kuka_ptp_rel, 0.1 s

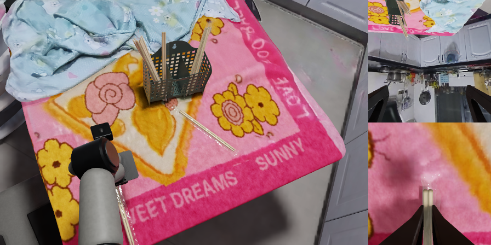R joints -30 46 -71 -123 7 67 -26, 289 -59 40, 1 17 -98, 98 -18 -2, 9. L joints 47 72 125 -141 11 -69 -75, 274 258 450, 78 3 -62, -2 100 1, 89. Camera 226 -291 788, 35 32 -88, 84 -52 15

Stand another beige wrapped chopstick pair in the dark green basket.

R: PTP_REL {A1 -0.24, A2 1.50, A3 3.03, A4 -1.16, A5 2.08, A6 -2.53, A7 -1.23}
R: GRIP(4.5)
L: GRIP(89.1)
